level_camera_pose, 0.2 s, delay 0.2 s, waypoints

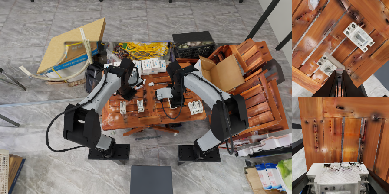R 134 781 382, -13 99 -2, -17 0 99, 68. L -91 757 399, 11 99 12, 75 0 -66, 8. Camera 883, 0 89 46, 100 0 0
R534695345487599498483500599068 L477689350511599512575500434008

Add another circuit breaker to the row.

R521699349486599497484501599062 L472692333506599513594499467002
